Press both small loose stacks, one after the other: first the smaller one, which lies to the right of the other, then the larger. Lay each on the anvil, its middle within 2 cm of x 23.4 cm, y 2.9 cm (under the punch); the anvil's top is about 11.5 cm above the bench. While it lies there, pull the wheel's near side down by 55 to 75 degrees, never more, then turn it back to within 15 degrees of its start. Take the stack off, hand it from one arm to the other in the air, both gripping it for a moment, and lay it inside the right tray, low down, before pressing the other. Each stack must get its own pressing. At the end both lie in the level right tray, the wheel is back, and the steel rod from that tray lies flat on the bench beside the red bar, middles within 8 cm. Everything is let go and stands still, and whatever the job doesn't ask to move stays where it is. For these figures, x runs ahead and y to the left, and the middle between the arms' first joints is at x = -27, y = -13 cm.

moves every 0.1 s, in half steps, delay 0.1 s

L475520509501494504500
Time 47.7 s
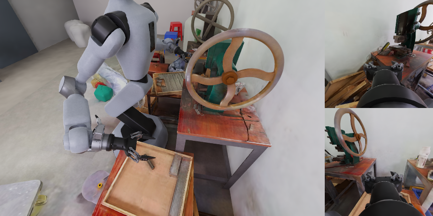C543 R493635332595530505505500400090e381608405 L564635541572528436434499425090e427602553

L450538517504488509500
L419560527504480513500
L406568531507476515500e415440458
L396578533505474517500e415424467
L393578527506478519500
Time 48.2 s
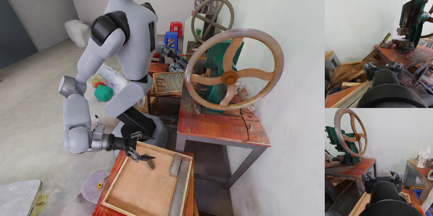C543 R493635332595530505505500400090e381608405 L547648548578538450447497415090e413595545

L393580527506476519500
L397576529505476517500e449436464
L397576529505476517500e456430483
L392582530506476519500
L391584528504474520500
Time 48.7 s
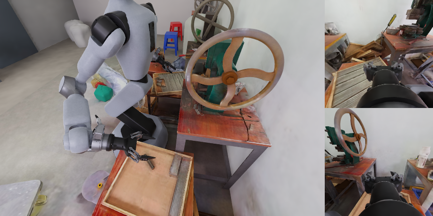C543 R493635332595530505505500400090e381608405 L521667556580552470468495405090e399579536

L391582528504476520500e480434516
L389582528506476519500e487444517
L389584528506476519500
L391582526504476520500
L392580530504476520500e497484509
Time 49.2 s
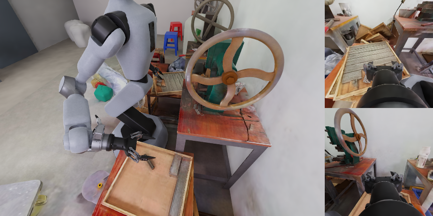C543 R493635332595530505505500400090e381608405 L492690565574567494494498400090e395567537

L409566525503480516500e501486516
L426556517502486514500
L461530507501492508500
L488510500e501498508
Le502496512
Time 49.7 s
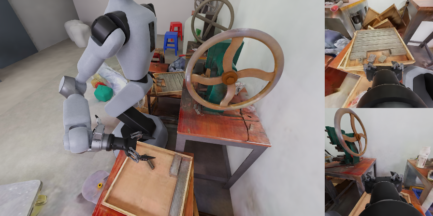C543 R493635332595530505505500400090e381608405 L478700569568574504506500400090e395566537

hold
hold
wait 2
L506500501500514502494
L511502502503526506494
L510506510504532509487e537474595
